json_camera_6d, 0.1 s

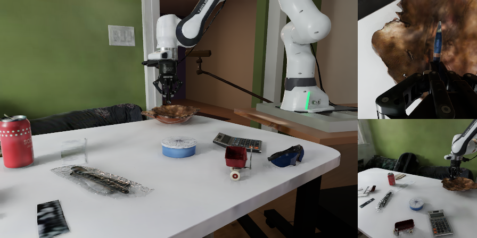R -46 -80 1075, 0 98 19, 99 -4 16, 9. Camera 239, 0 -98 -20
{"arm": {"position": [-0.046, -0.080, 1.075], "rotation": [-0.164, -0.190, 0.968, 0.986, -0.036, 0.160], "gripper": 0.009}}

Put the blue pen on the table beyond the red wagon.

{"arm": {"position": [-0.044, -0.081, 1.076], "rotation": [-0.165, -0.197, 0.966, 0.986, -0.036, 0.161], "gripper": 0.001}}
